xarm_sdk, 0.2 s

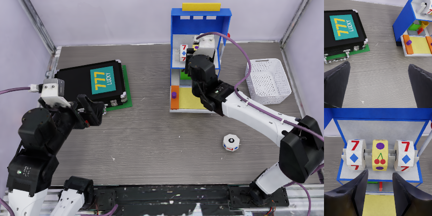R 421 -101 275, 98 -5 -19, -5 -100 1, 37. L 211 244 338, 94 -23 -24, -15 -95 28, 89. Camera -168 15 970, 49 1 -87, -1 -100 -2
right.set_servo_cartesian([421.0, -100.6, 274.9, 178.3, -78.9, -1.4])
right.set_gripper_position(354)
left.set_servo_cartesian([210.9, 244.1, 338.0, 130.8, -68.1, 37.7])
left.set_gripper_position(850)

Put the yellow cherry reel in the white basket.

right.set_servo_cartesian([457.1, -99.6, 281.4, 177.6, -79.8, 0.3])
right.set_gripper_position(357)
left.set_servo_cartesian([210.9, 244.1, 338.2, 130.8, -68.1, 37.8])
